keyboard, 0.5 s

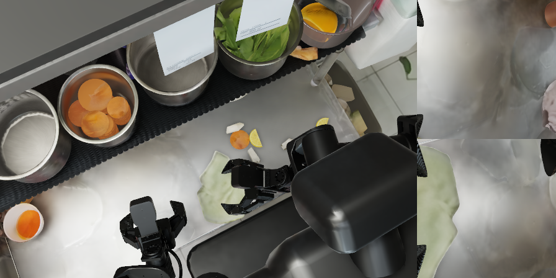R 34 1229 161, -64 77 2, 3 0 100, 79. L -142 1164 112, -17 79 58, 96 0 28, 94. Camera 1273, 0 97 24, 100 0 0

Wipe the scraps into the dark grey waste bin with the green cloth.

R> a2 f27 s1 L> x1
